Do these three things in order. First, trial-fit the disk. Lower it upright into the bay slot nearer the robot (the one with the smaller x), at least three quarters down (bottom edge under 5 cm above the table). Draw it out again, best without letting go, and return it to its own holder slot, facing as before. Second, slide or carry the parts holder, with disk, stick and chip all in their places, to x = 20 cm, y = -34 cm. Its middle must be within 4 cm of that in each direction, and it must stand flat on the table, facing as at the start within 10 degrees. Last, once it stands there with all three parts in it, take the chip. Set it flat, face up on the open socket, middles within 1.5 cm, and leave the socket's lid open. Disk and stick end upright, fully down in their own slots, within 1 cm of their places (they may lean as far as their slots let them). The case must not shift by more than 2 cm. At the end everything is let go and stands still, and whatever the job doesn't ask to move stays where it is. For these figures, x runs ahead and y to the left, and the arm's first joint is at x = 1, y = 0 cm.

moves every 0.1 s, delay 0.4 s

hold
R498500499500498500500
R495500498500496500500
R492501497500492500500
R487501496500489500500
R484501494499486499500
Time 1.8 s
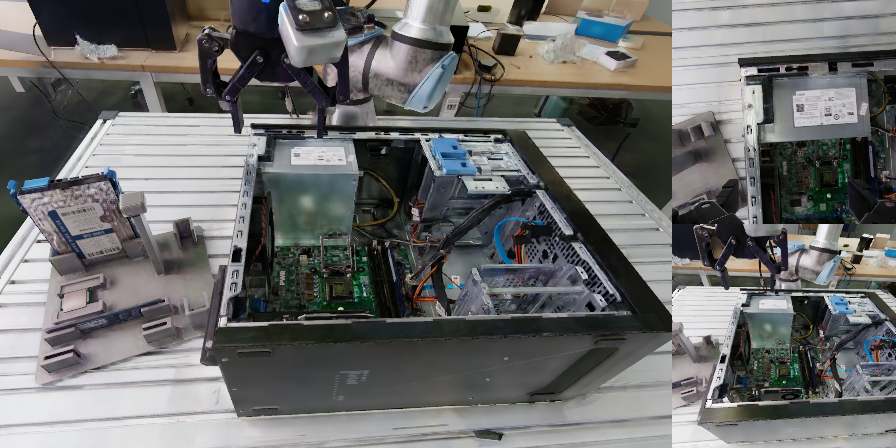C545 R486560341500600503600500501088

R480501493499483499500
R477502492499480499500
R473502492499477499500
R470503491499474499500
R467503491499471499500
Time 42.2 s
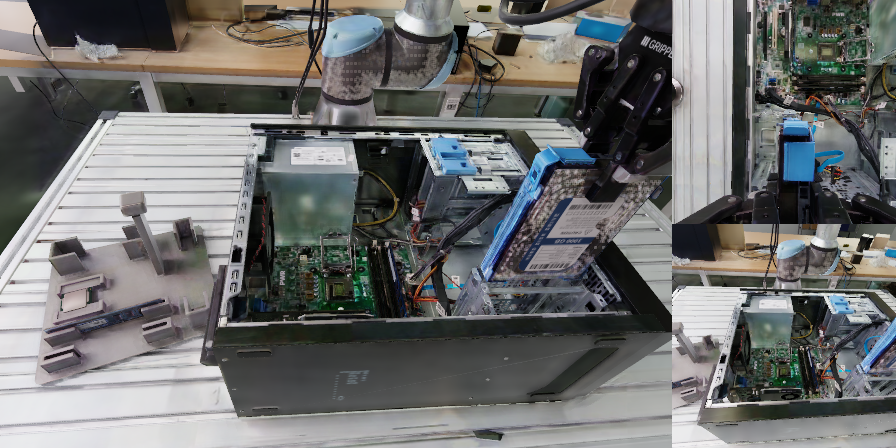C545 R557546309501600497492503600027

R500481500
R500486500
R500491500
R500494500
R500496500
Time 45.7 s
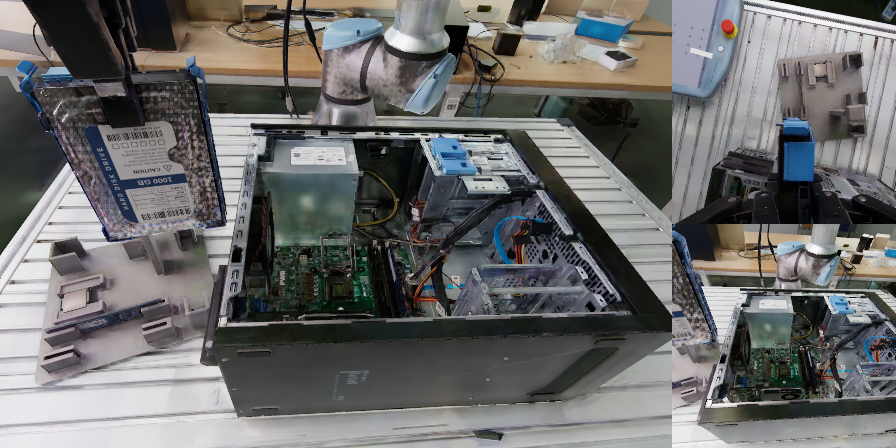C545 R455537314500600497470503595027

R427501555500495500490
R440501548500495500490
R456501537500497500490
R472501525
R484501515
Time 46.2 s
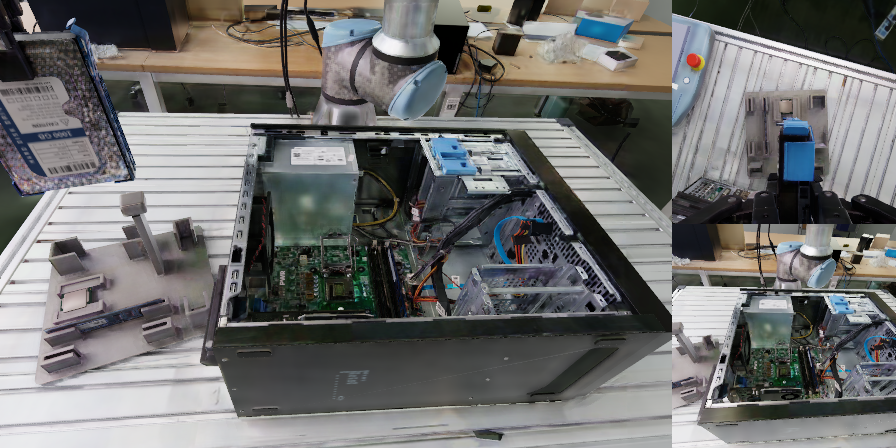C545 R429537329501600497464503593027

R492501508
R496502504
R499502502
hold
hold
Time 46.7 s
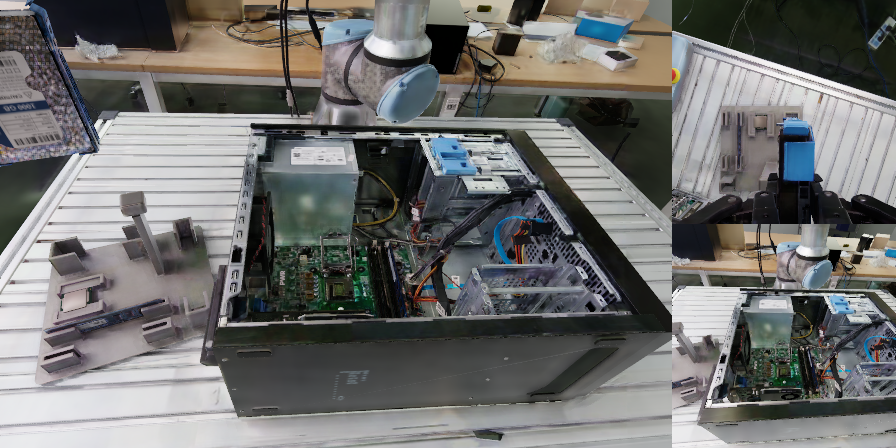C545 R418537338501600497461503592027

hold
hold
hold
hold
hold
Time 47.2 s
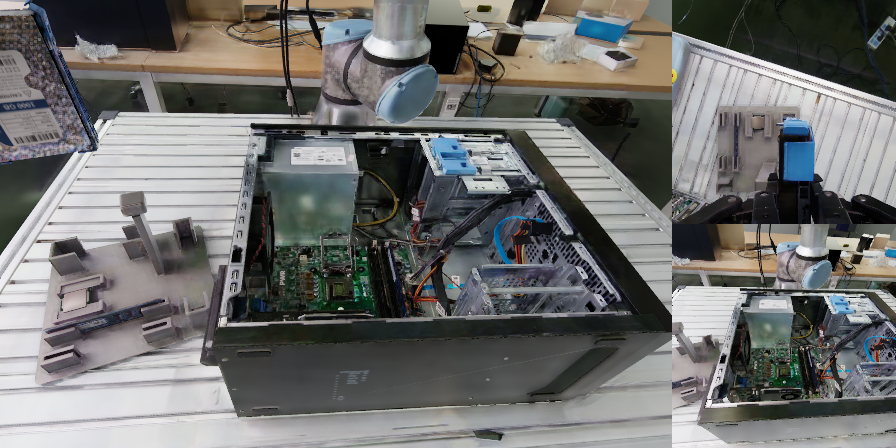C545 R417537339501600497461503592027

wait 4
R498510499
R495537497
R494571497
R497602498
R501614501
R505602503
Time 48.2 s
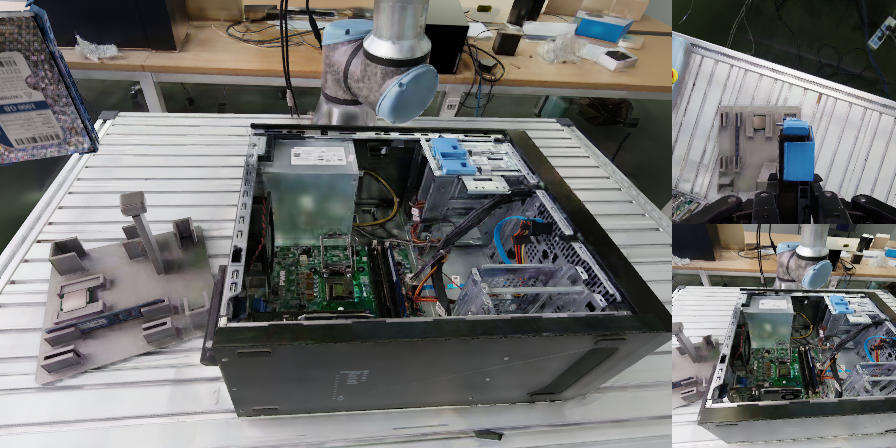C545 R418538338501600497461503592027

R506573503
R505546503
R503525502
R502513501
R501507501
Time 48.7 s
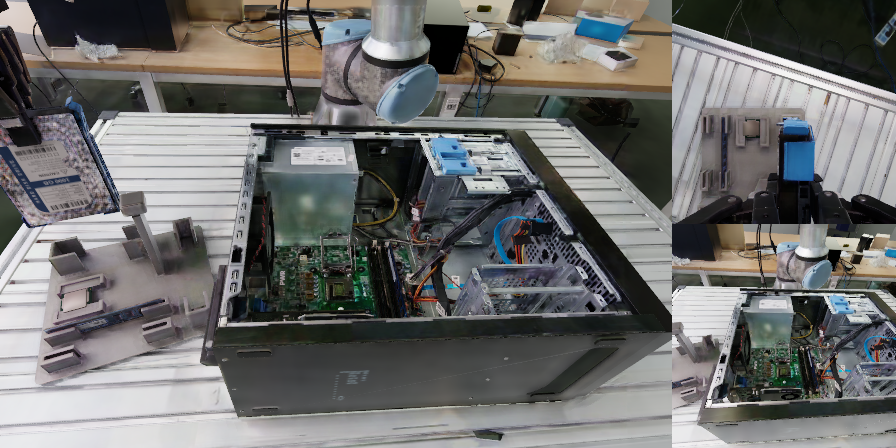C545 R417567338501600497461503592027

R501504500
R501503500
hold
hold
hold
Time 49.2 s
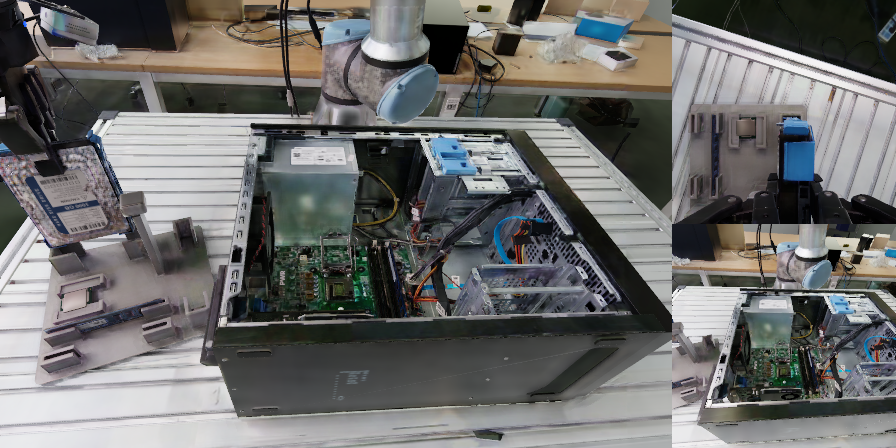C545 R418572338501600497461503592027

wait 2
R499512500
R499535500
R499547501
R499542501
R500530501
R500517501
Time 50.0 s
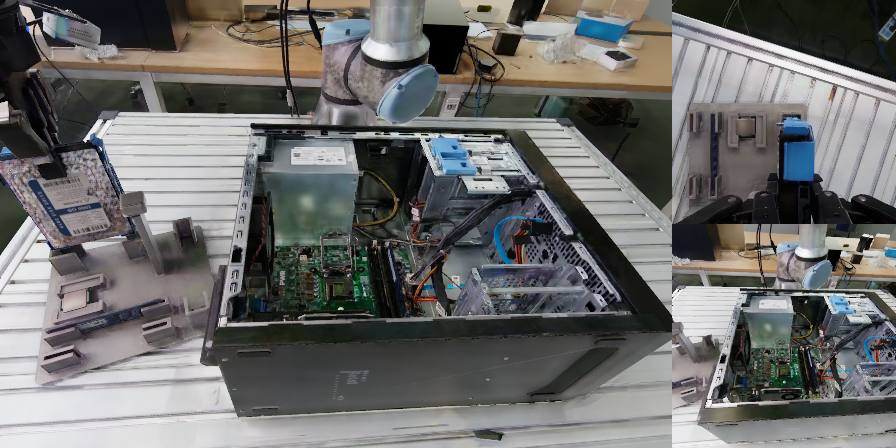C545 R418574338501600497461503592027

R500508501
R500503501
hold
R499498500
R500498500
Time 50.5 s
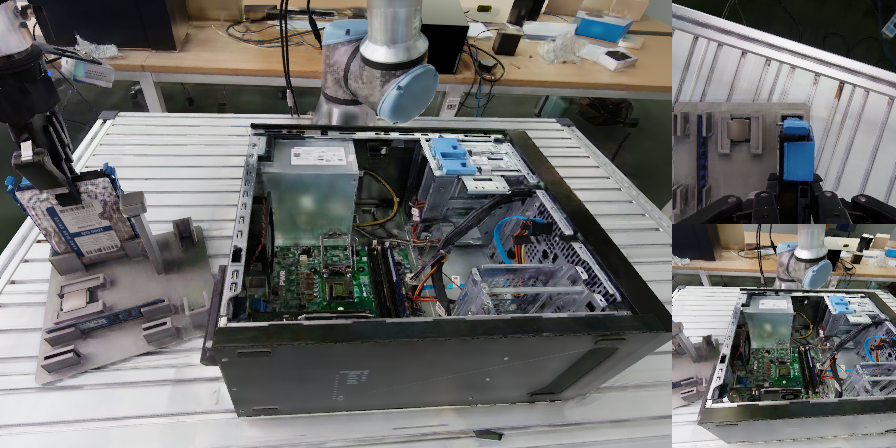C545 R418585338501600497461503592027

R500498500
R500498500
R500498500
R499498499
R499498499
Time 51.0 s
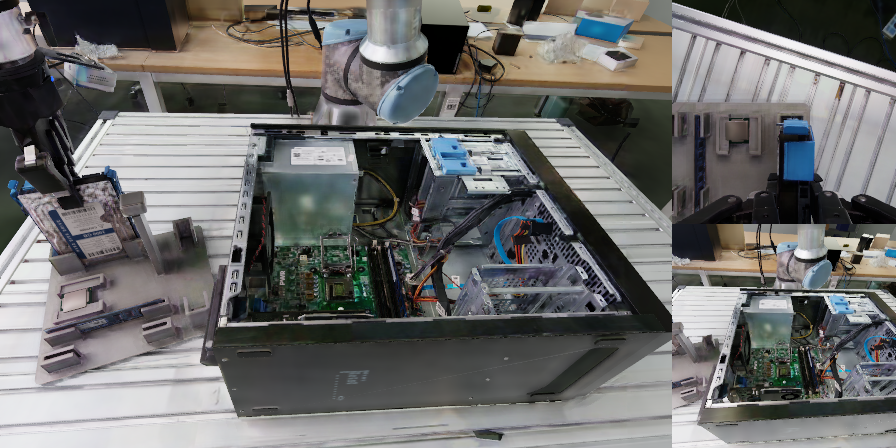C545 R418586338501600497461503592027

R499498499
hold
hold
hold
R500500500500499500528
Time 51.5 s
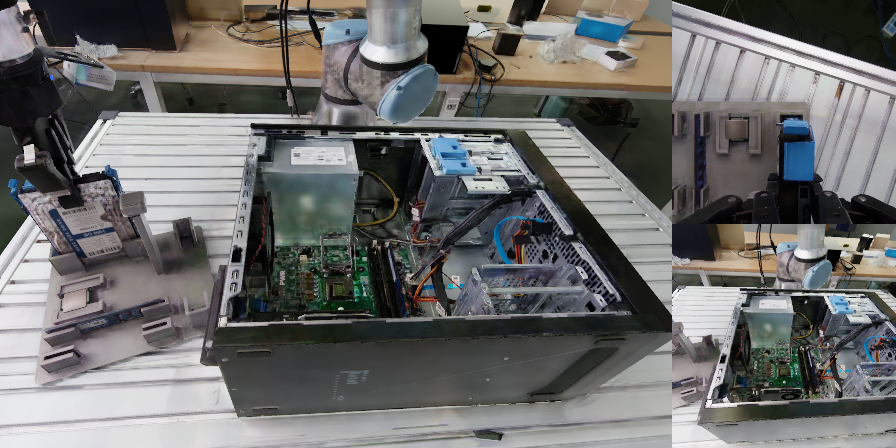C545 R418585338501600497461503592027

R500500500500499500528
R500500500500499500528
R500500500500500500528
R501500500500500500525
R501501500500500500509
hold
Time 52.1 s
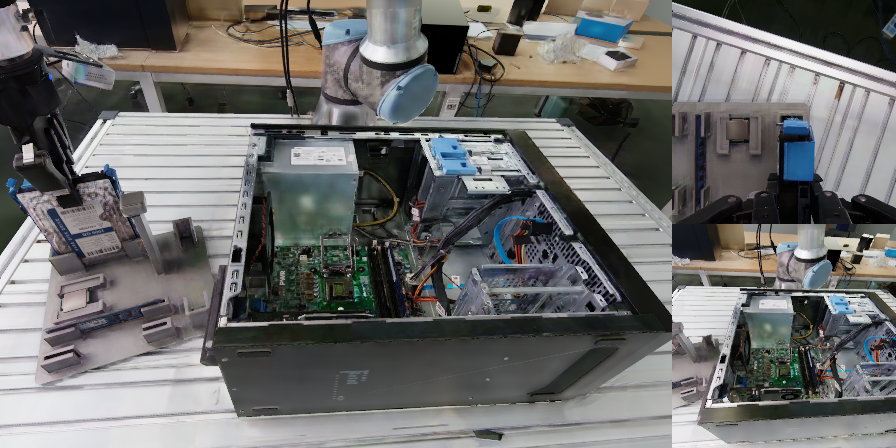C545 R418585338501600497461503592030

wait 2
R501489500
R500465500
R500453501
R499457500
R500469500
R499481500
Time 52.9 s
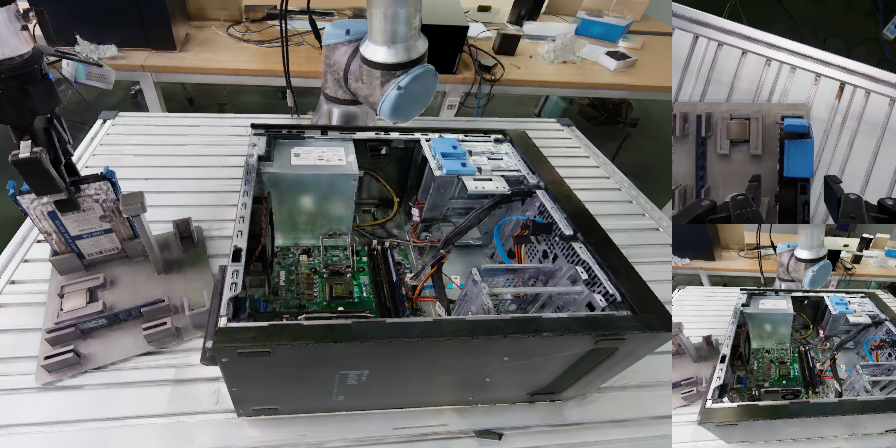C545 R418584338501600497461503592055

R499490500
R499495500
R499497500
R499498500
hold
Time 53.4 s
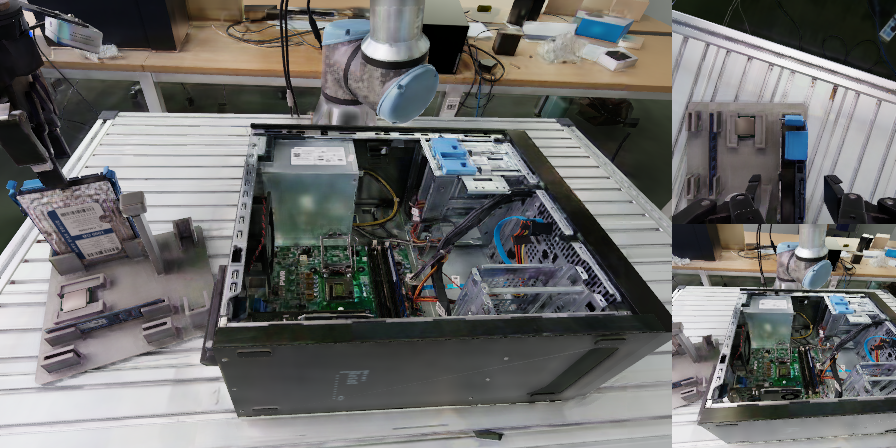C545 R418574338501600497461503592055

hold
hold
hold
hold
R501501500500501500500
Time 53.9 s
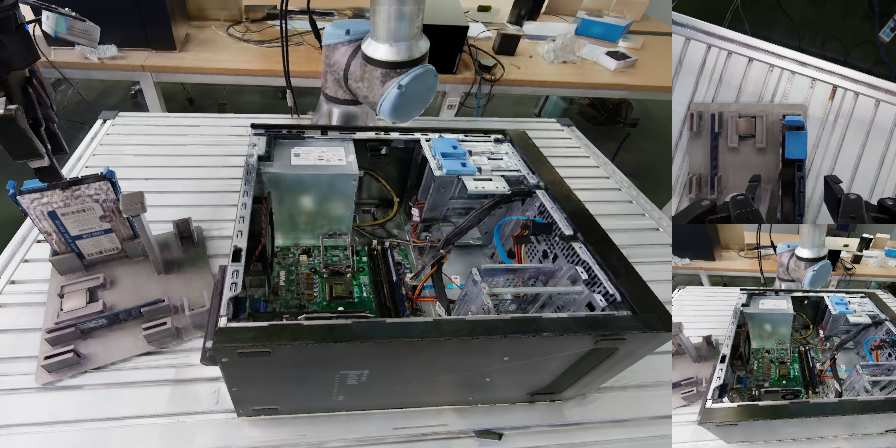C545 R418573338501600497461503592055

R502501500501503500500
R503501499501506500500
R506501499501510499500
R508501498501515499500
R510501498500519499500
R512500497500523499500
R515501497501527499500
R516500496501530499500
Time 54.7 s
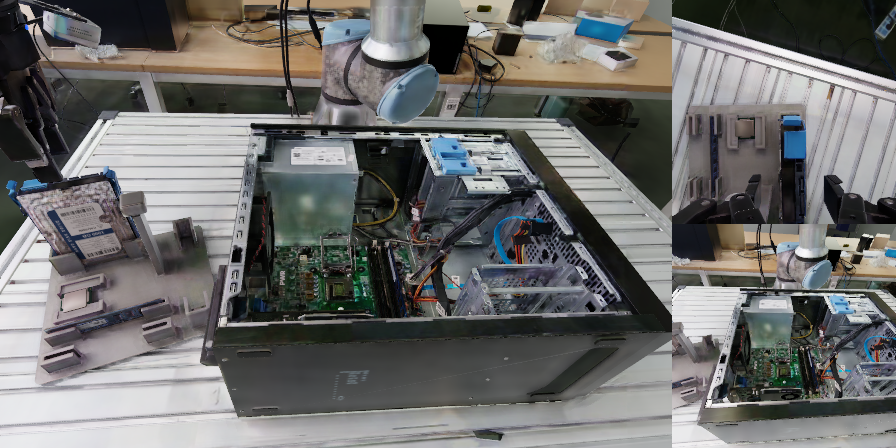C545 R418573338501600498466502594055

R518501496501533499500
R519501496501536499500
R520501496501538499500
R520501496501539500500
R521501497501540500500
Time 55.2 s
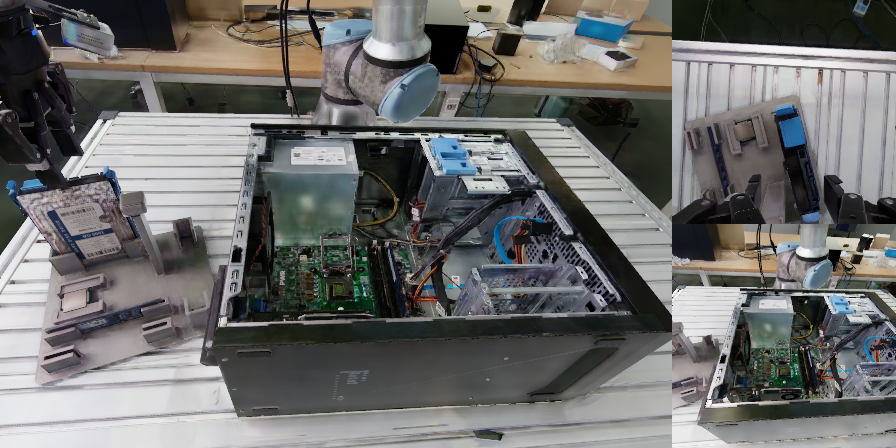C545 R422573337501600498493502600055

R521501497501540500500
R521501497501540500500
R521501497501540499500
R520501497501540499500
R519501497501539500500
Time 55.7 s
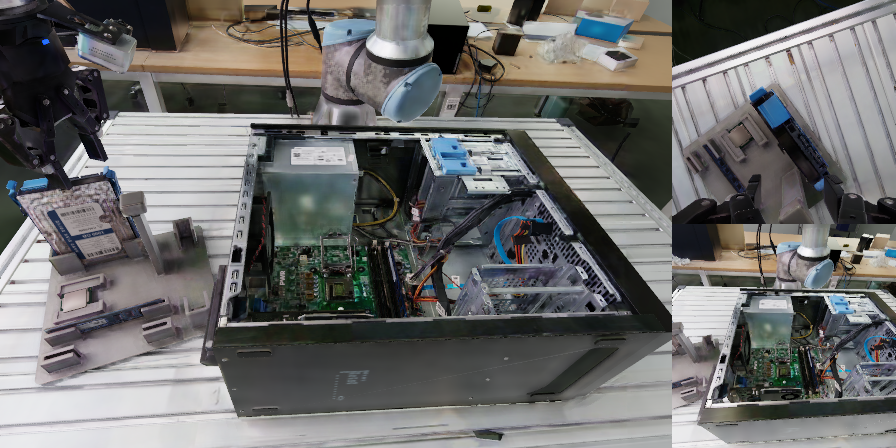C545 R428573336501600498532501595055

R519501498501537500500
R518501498501535500500
R517501498501532500500
R515501498500529500500
R513501499500525500500
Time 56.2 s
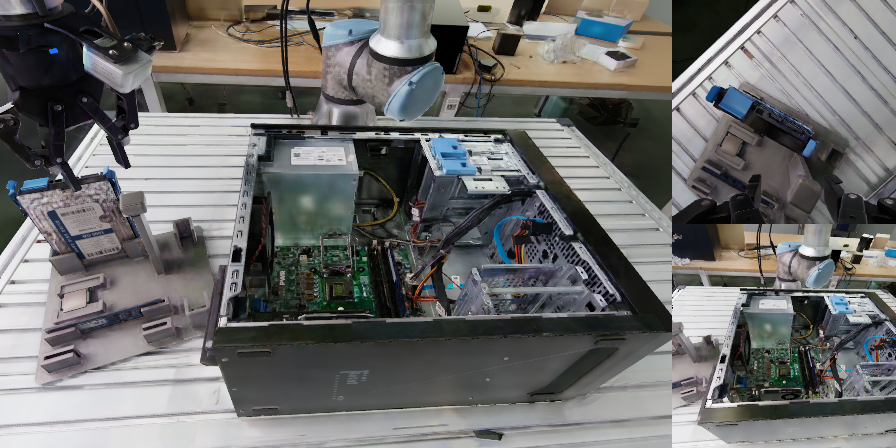C545 R433573335501600499568500573055

R512501499500521500500
R509500499500517500500
R507500500500512500500
R505500500500508500500
R504501500500505500500
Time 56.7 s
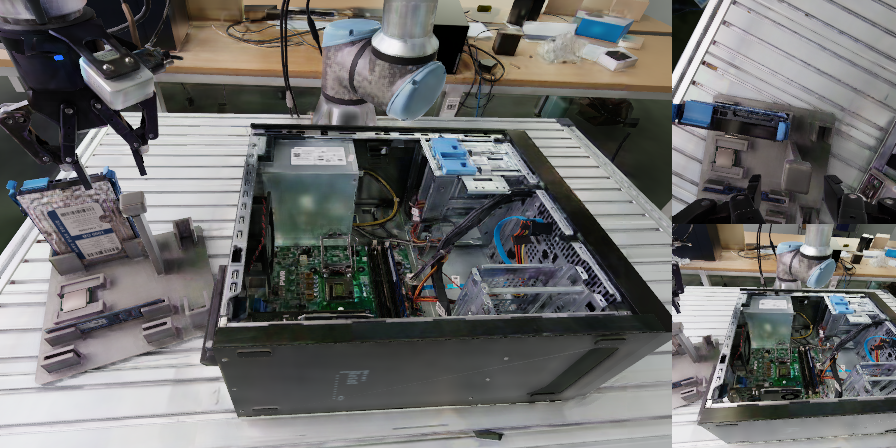C545 R438573335500600499587500549055

R503501500
R502501500
hold
hold
hold
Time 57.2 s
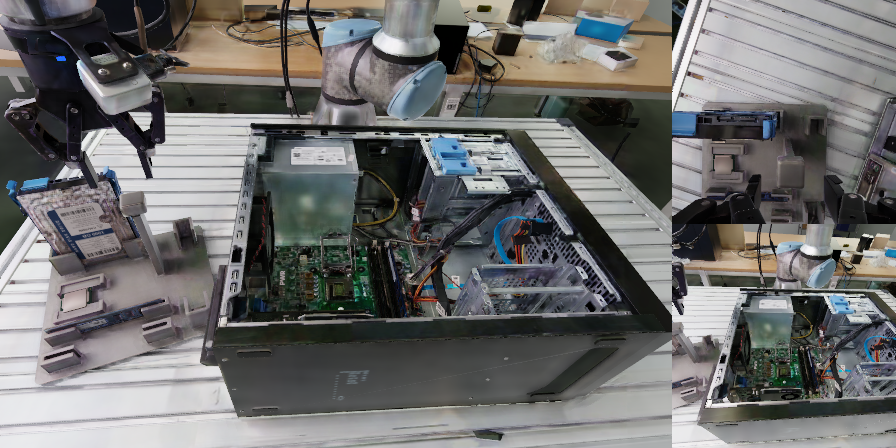C545 R439573335500600499592500540055

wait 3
R499513499
R498537499
R499550499
R499545499
R500533500
R500519500
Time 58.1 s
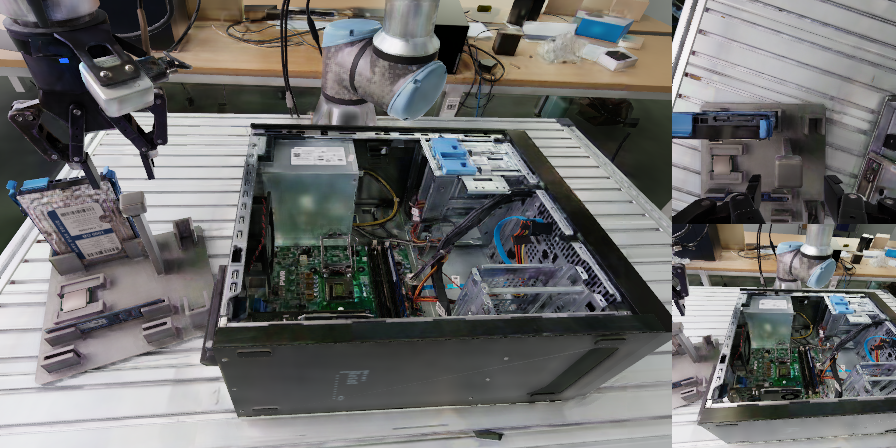C545 R439575335500600499592501539055

R500510500
R500506500
R500504500
R500502500
hold
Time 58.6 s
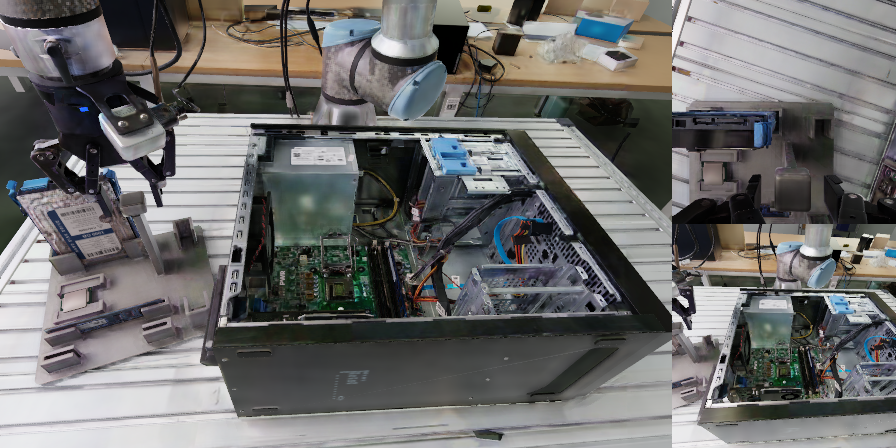C545 R439585334500600499592501539055

hold
hold
hold
R500499500500499500460
R500499500500499500460
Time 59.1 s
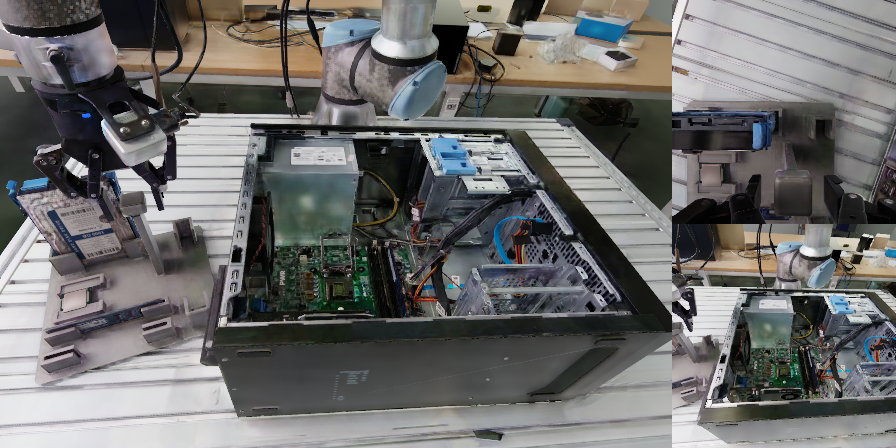C545 R439586334500600499592500539055

R500499500500499500460
hold
R500499500500500500460
R500499500500500500471
R497494500500500500471
R494489501500500500471
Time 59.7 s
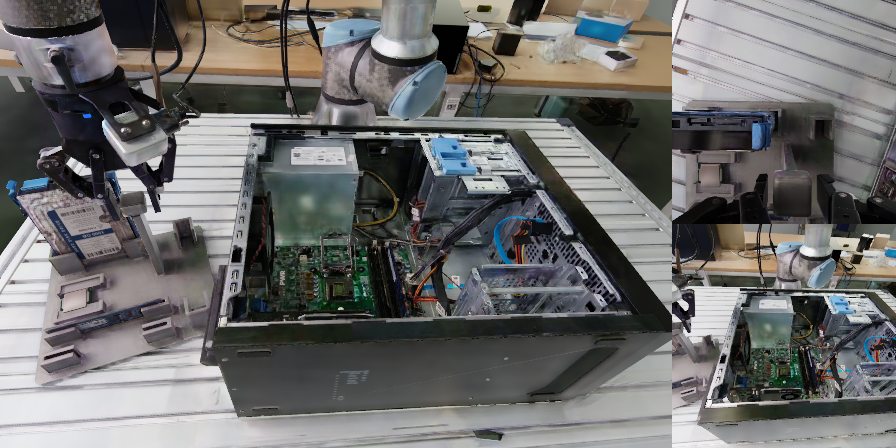C545 R439586334500600499592500540030

R492483501
R489479501
R490479501
R492484501
R494489501
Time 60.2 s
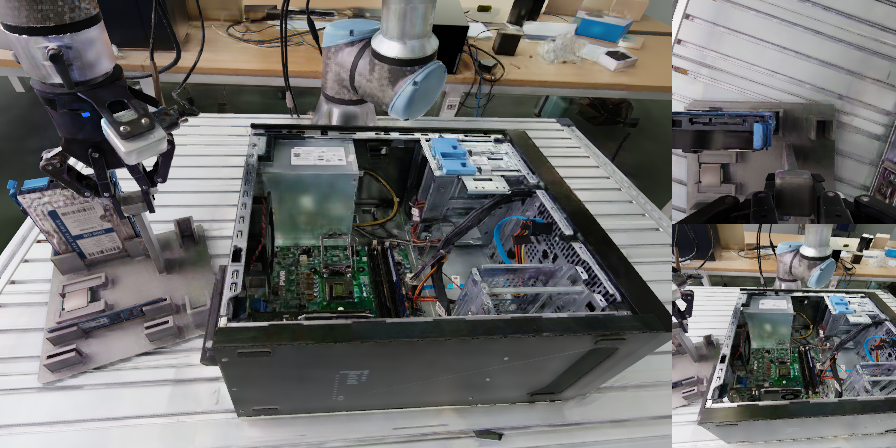C545 R439585335501600500592500540030

R496493500
R497496500
R498498500
hold
hold
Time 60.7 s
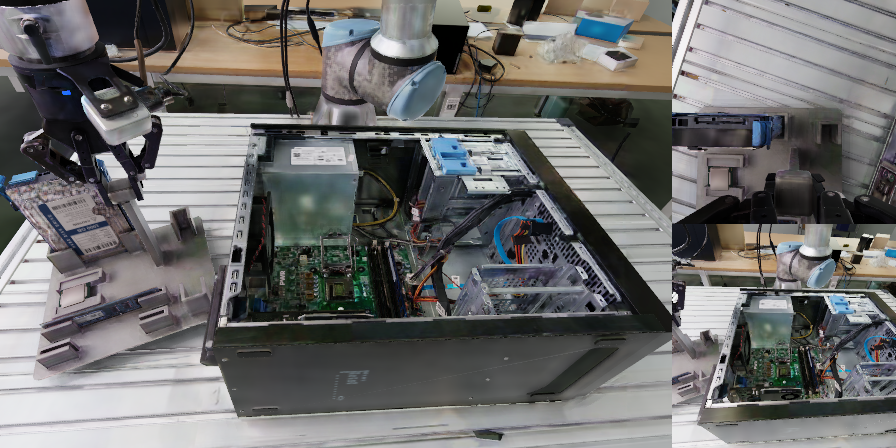C545 R437580335501600500592500540030

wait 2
R497500509
R489497535
R481494571
R477492609
R482494638
R489497614
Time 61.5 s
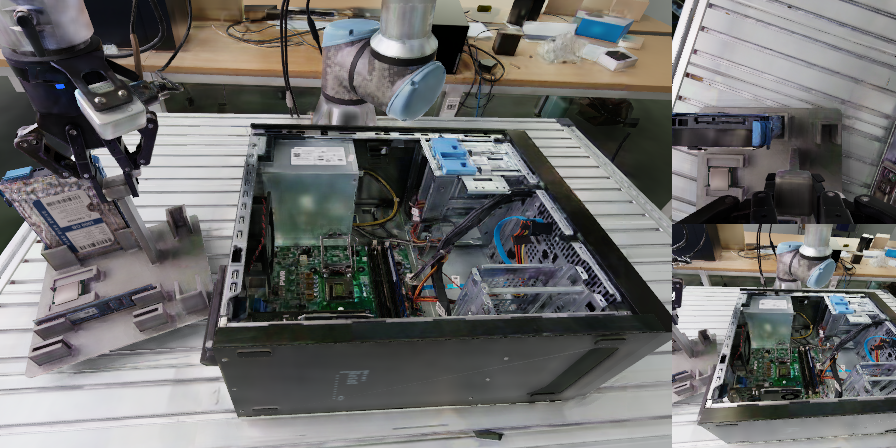C545 R435579336500600499592500540030

R499501619
R510506614
R516509607
R518510587
R515509558
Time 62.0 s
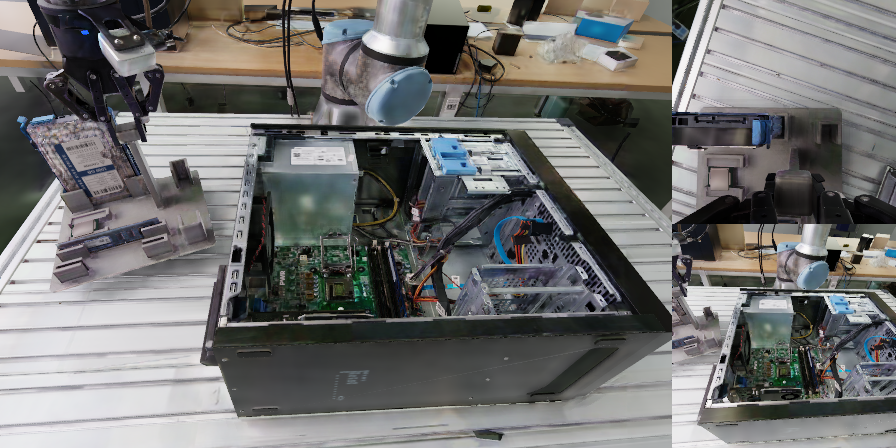C545 R429577365500600499592501540030

R510507534
R506504517
R504503508
R503502504
R502501502
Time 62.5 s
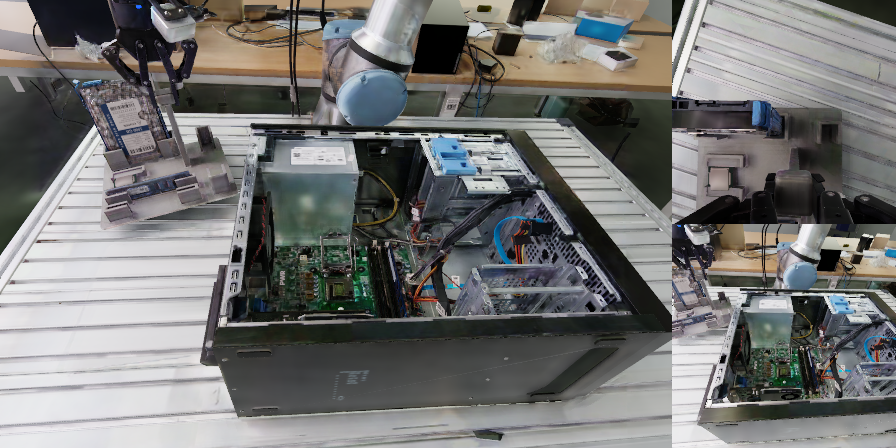C545 R432579395500600499592501540030

hold
hold
hold
hold
R502506499
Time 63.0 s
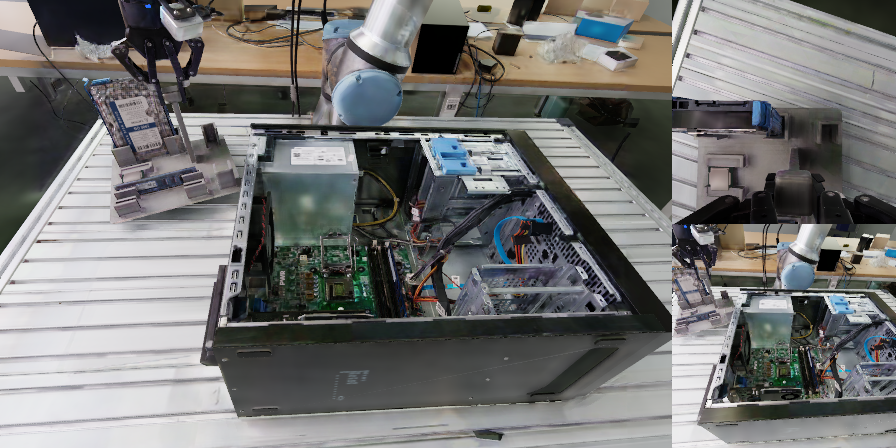C545 R433580397500600499592500540030

R507516498
R509522497
R508520497
R506514498
R504509499
R503505500
R502503500
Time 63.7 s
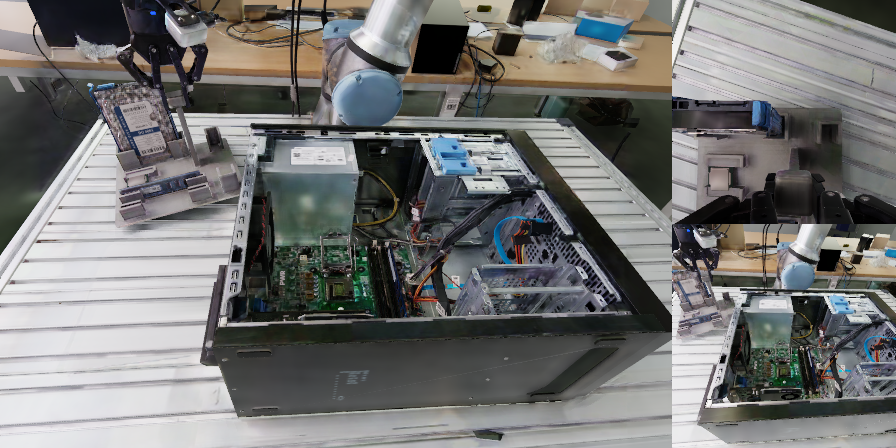C545 R434583397500600499592500540030

R501502500
hold
hold
R500501500500501500525
R500500500500500500525
